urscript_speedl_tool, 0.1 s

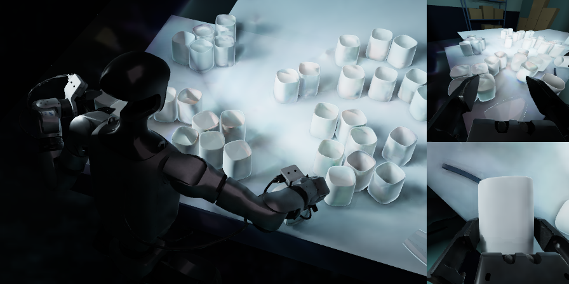R 208 1184 855, -19 91 37, 90 2 43, 79. L -301 1030 1100, 82 26 51, 54 -4 -84, 80. Camera 1220, 0 74 68, 100 0 0

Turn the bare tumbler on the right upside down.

speedl(in_tool([-0.006, -0.003, -0.001, 0.00, 0.32, -0.01]), a=5) # right
rq_move(0) # right
speedl(in_tool([0.000, 0.000, 0.000, 0.00, 0.00, 0.00]), a=5) # left
rq_move(0) # left
